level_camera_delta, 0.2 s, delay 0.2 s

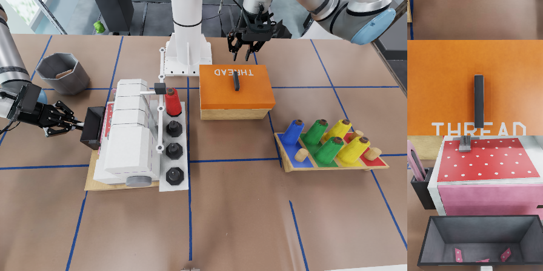R -423 567 291, 64 77 6, 9 0 -100, 15. L 167 460 548, 0 100 0, -100 0 -5, 45. Camera 705, 4 91 42, 100 -5 0

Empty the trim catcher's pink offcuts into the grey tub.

R498478500500500500485 L500500500500500500501
